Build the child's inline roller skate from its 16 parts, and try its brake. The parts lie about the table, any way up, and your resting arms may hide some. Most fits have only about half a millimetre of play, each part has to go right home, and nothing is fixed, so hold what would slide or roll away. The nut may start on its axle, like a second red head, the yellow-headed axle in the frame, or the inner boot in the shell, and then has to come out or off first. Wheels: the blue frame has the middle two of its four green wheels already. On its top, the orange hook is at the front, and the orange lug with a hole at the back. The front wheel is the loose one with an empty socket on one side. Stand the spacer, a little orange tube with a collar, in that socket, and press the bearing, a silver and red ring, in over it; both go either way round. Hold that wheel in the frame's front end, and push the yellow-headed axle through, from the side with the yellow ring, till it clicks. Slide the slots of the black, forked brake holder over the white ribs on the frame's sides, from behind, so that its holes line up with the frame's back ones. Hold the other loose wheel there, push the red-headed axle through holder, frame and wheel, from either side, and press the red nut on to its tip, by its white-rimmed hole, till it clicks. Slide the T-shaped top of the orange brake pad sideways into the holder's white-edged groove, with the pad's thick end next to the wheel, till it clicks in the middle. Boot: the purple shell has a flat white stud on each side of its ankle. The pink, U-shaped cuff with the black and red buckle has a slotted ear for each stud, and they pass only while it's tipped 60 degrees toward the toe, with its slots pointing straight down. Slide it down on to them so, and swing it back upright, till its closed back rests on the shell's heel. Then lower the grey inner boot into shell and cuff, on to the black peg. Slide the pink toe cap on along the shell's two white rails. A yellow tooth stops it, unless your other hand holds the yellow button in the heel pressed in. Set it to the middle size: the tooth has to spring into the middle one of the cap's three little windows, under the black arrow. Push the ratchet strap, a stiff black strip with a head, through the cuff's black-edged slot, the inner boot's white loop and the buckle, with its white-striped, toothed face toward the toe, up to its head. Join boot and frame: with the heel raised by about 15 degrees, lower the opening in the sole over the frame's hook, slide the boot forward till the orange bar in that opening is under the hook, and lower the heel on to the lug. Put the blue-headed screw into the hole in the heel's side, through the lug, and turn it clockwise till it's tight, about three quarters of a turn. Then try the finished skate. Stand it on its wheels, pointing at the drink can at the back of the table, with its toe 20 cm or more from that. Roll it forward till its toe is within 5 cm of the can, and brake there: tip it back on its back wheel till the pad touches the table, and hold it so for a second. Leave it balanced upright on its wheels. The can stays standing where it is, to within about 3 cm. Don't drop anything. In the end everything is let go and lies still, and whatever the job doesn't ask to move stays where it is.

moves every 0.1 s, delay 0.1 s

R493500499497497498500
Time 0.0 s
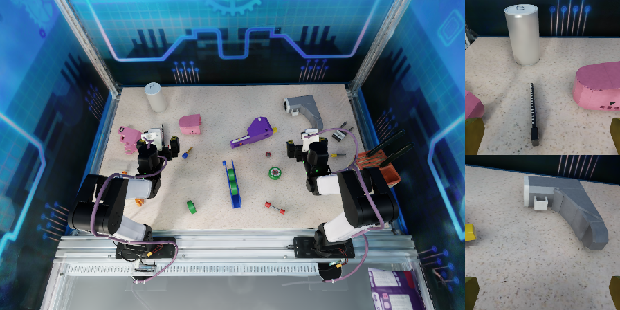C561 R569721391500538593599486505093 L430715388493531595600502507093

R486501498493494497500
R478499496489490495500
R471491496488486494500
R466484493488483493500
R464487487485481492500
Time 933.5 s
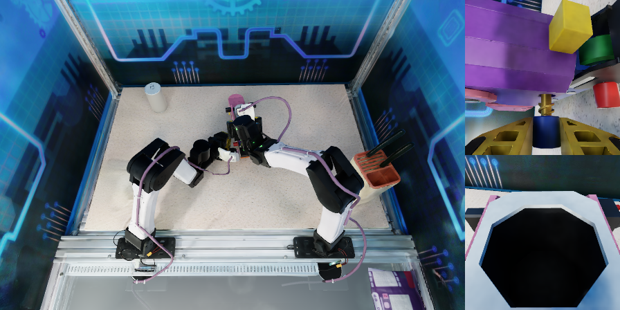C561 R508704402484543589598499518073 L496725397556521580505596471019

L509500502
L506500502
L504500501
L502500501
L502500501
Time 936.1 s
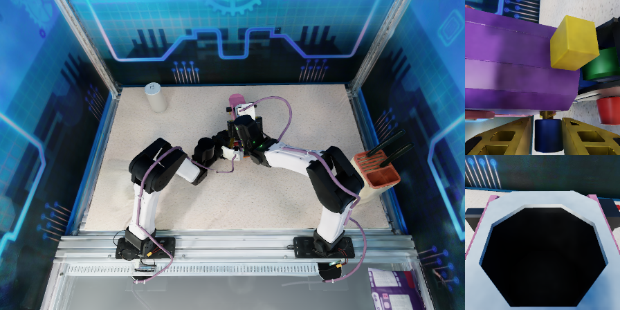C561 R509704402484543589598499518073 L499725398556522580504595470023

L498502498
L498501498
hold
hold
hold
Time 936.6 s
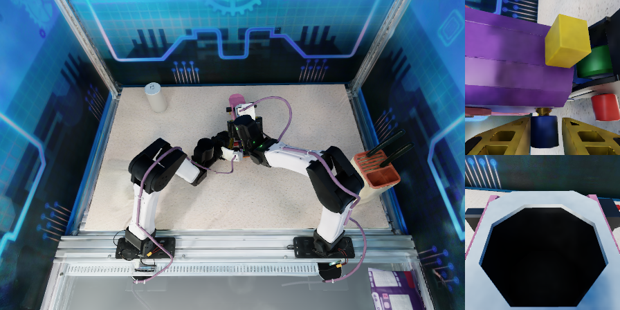C561 R509704402484543589598499518073 L499726397556523580504595469023

L500498500501500500513
L500499500501500500513
L500498500501500499507
L501498501
L501498501
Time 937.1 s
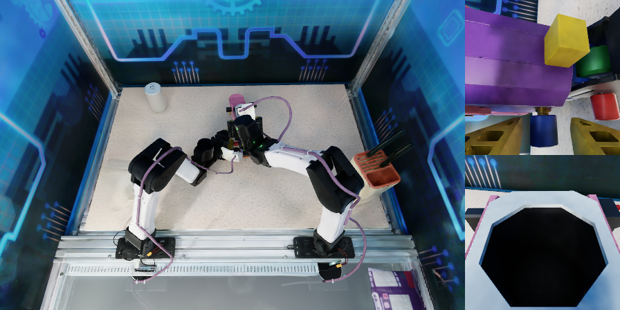C561 R509704402484543589598499518073 L499726397556523580504595470035

hold
L498500500500505499500
L496499500500509498500
L496500499500515496500
L496500498501518495500
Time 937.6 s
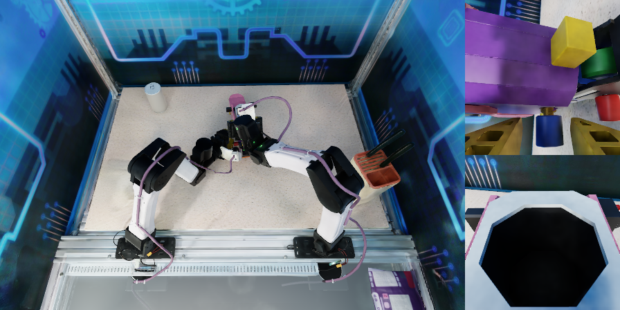C561 R509704402484543589598499518073 L498725398559521578505595470035

L500501496501522495500
L504505493501525495500
L505505495502526494500
L506505496502526494500
L508505496502527494500
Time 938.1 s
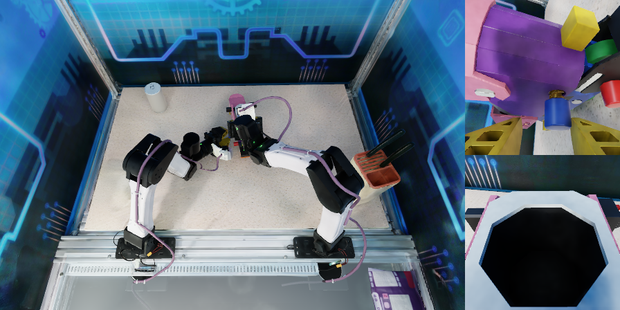C561 R509704402484543589598499518073 L496723398576516564506595469035

L508504496502527493500
L509504496502527493500
L508504496501527493500
L508504495501526493500
L507505495500524493500
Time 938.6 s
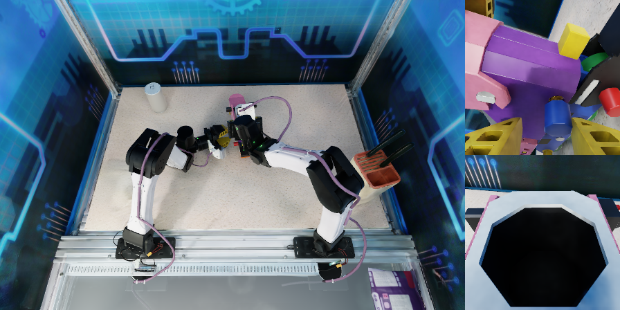C561 R509704402484543589598499518073 L497723398591507540506595470035

L508505495500521494500
L508505496500518495500
L506506496500513497500
L504506497499509499500
L502506498499506500500
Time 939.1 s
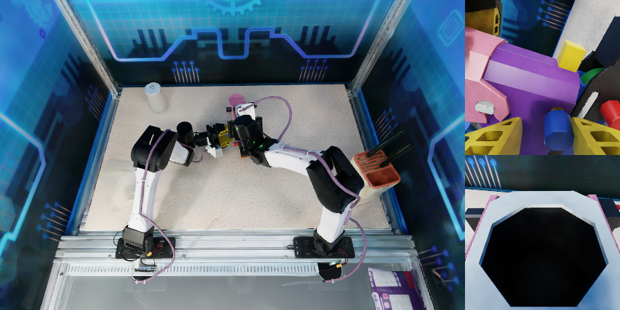C561 R509704402485543589598499518073 L499723398598500522506595470036

L502507499499504500500
L501507500499504500500
L501507500499504500500
L501507501499503500500
L500507501
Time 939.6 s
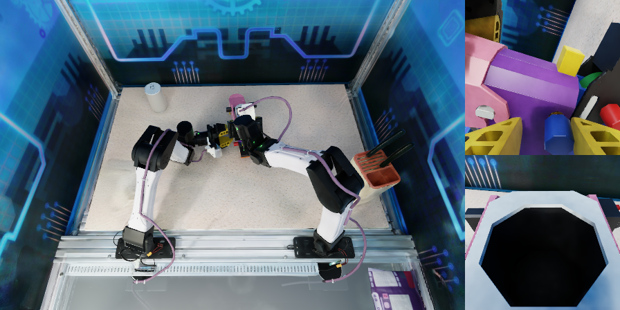C561 R509704402485543589598499518073 L500723397598500518506596471036

L500507501
L499507501497499501500
L499506501497499501500
L499506501497499501500
L499506501497499501500
L499506501497499501500
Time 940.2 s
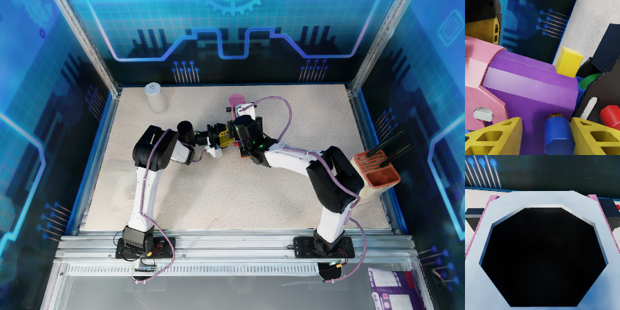C561 R509704402485543589598499518073 L500723397599499516505596472036

L499505501497499501500
L499504501
L499504501
L499503500
hold
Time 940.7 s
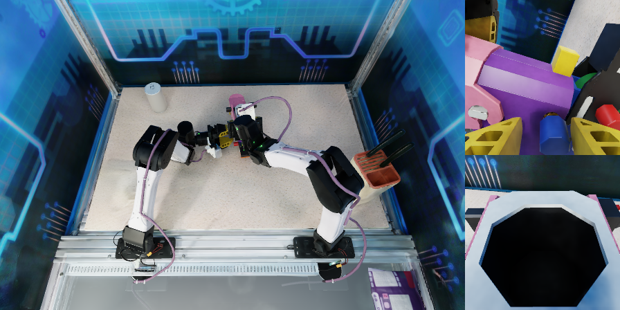C561 R509704402485543589598499518073 L500724397599500516505595470036

hold
hold
hold
hold
L500500500480499497500
L500500500460500494500
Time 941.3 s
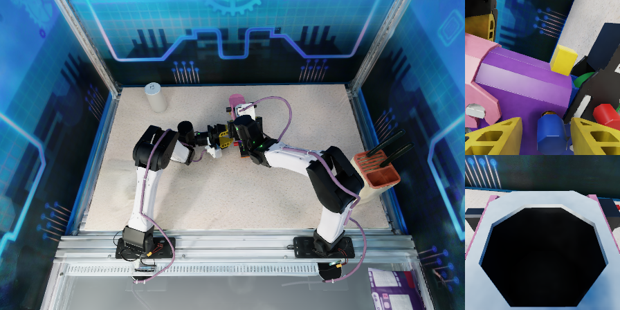C561 R509704402485543589598499518073 L500724397599500516505595468036

L500500500443500491500
L500500499434500490500
L500500500430500489500
L500500500428500489500
L500500500426500488500
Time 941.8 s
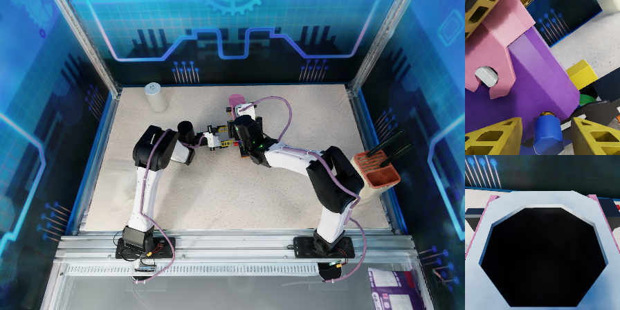C561 R508704402484543589598499518073 L500725397599501516513554417036

L500499500426500488500
L500499500426500488500
L500499500427500489500
L500499500427500489500
L500499500427500489500
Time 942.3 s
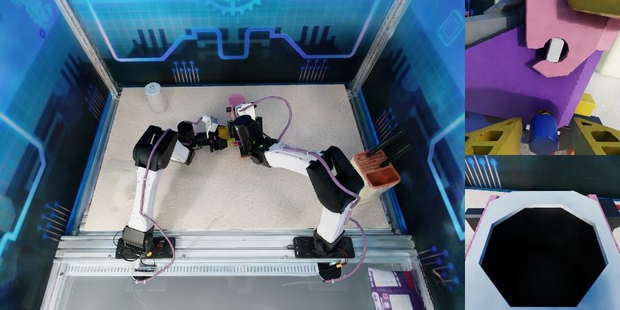C561 R508704402484543589598499518073 L500725396599502516515467407036

L500499500427500488500
L500498500428500488500
L500498501428500488500
L500498501429500488500
L500498501449500491500
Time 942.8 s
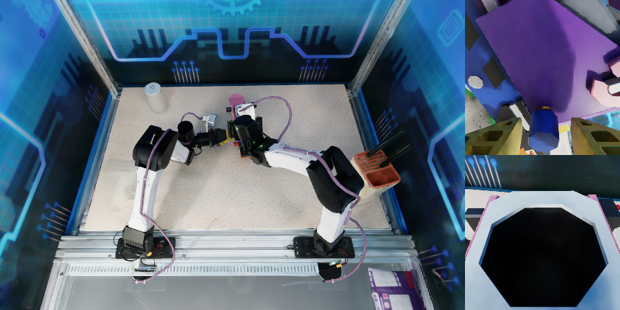C561 R508704402484543589598499518073 L500725396599502515506405469036

L500498501470500494500
L500497501486500497500
L500497501495500498500
L500497501
L500497501
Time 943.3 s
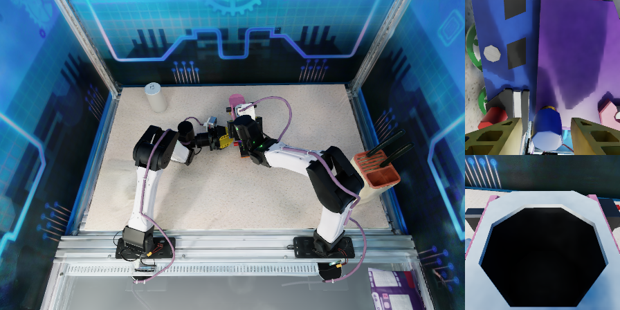C561 R508704402484543589598499518073 L500725396599502515501400506036

L500497501
L500496501504500499500
L500496501504500499500
L500495500504500499500
L501496501503500500500
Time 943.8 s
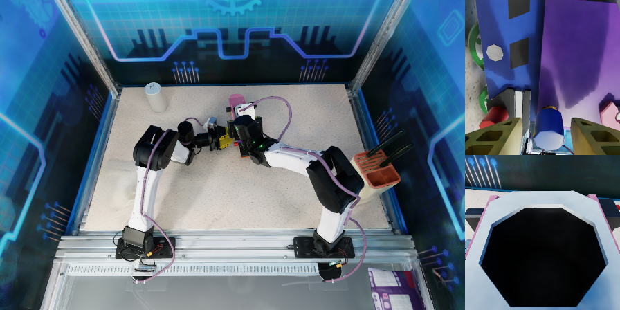C561 R508704402484543589598499518073 L500725396599501515500400507036

L501497500
L500497501
L500497501
L501497501502500500493
L501497501502500500493
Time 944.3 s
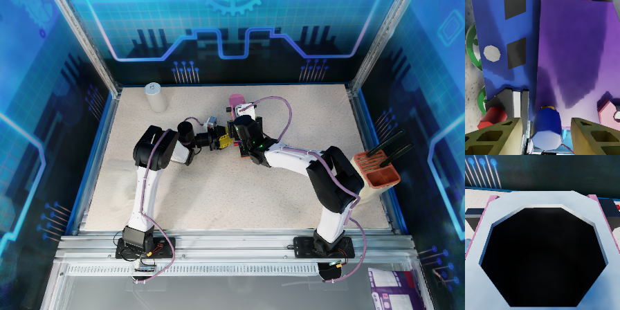C561 R508704402484543589598499518073 L500725396599501515500400506034

L500497500501500500486
L500498500501500500486
L500498501501500500486
L500498501500500500488
L501498500500500500493
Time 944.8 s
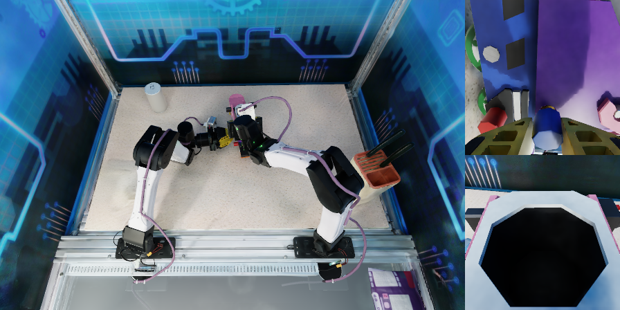C561 R508704402484543589598499518073 L500725396599501515500400504020

L500498500500500500493
L502498501500500500493
L504498501
L504498501521499503490
L504498501543499506490
L503498501560499509490
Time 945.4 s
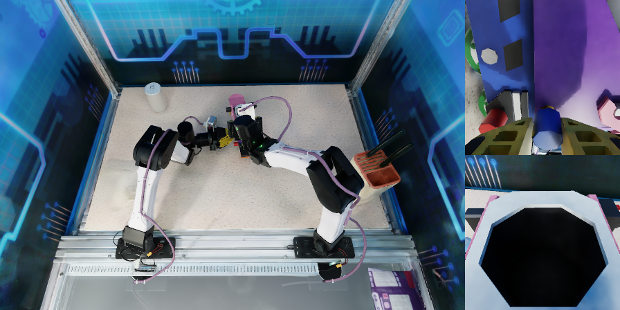C561 R508704402484543589598499518073 L500725396599501515502400496020

L503498501570499510490
L503498501575499511490
L504497501577499511490
L504497501579499512490
L503496500579499512490
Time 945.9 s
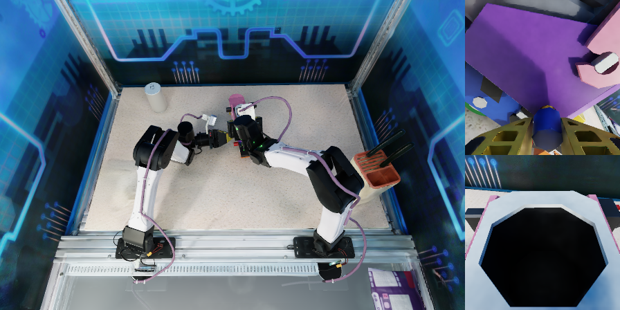C561 R508704402484543589598499518073 L500725396599502516513435425019

L503496501580499512490
L503496500579500512490
L503496499579500512490
L503495499579500512490
L502495499579501512490
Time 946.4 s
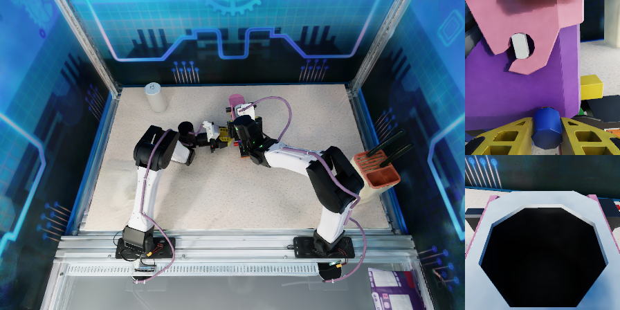C561 R508704402484543589598499518073 L500726397598502518517524404019

L502496498579501512490
L502496498578501512490
L502496498578501512490
L502497498578501512490
L501497497578501512490
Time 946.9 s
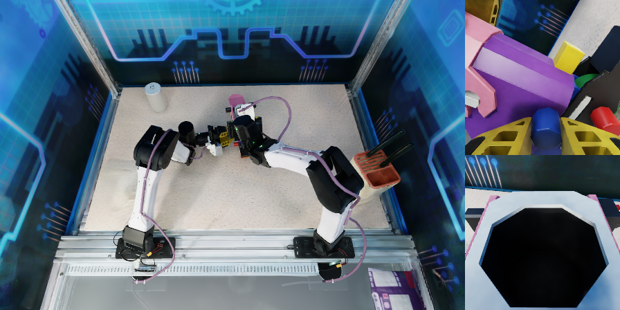C561 R508704402484543589598498518073 L500725398598501518506593464019

L501497497556501508490
L501498497535501505490
L501498498518501502490
L500498498509501501490
L500498498504501500490
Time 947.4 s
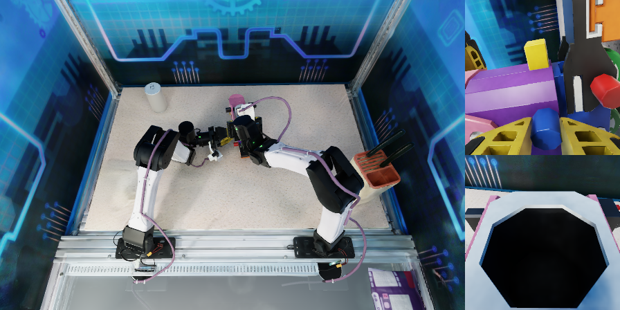C561 R508704402484543589598499518073 L501725398598500518496598519020

L500498498
L500499498
L500499498
L500499498
L500499498
L500499498
L500499498
L500499498
L500499498500501500514
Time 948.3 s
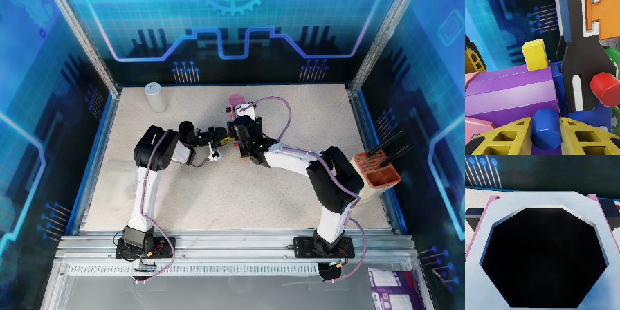C561 R508704402484543589598499518073 L501725398598500518496598522020

L500499498500501500513
L500499498500500500510
L500503500
L500504500497499501500
L500504500497499501500
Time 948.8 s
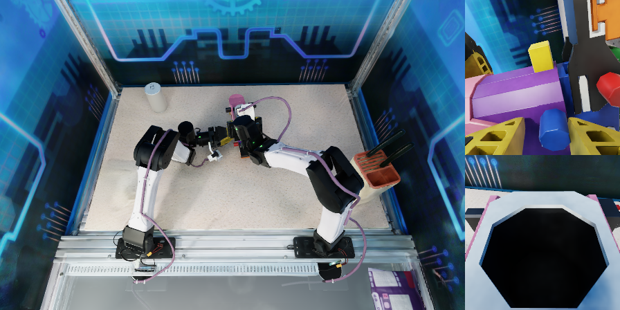C561 R508704402485543589598498518073 L501723397599498517497597525032

L500504500475499498500
L500504500452500494500
L500503500434500491500
L500503500424500490500
L500503500420500489500
L500503500418500489500
